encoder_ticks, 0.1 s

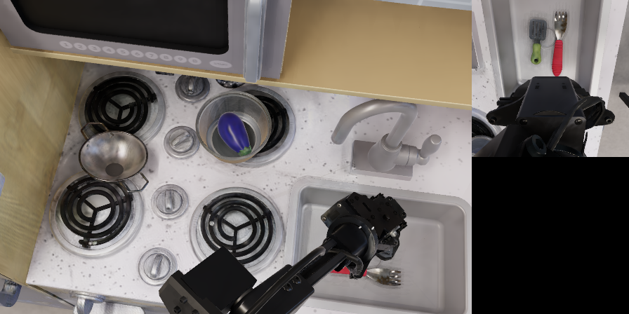R joints -39 25 18 8 44 45, 269 -212 74, 8 0 -100, -100 1 -8, 34. Camera 72 -85 821, 37 5 -93, 12 -99 0
1603,2328,2254,2142,2543,2557,34

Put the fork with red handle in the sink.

done
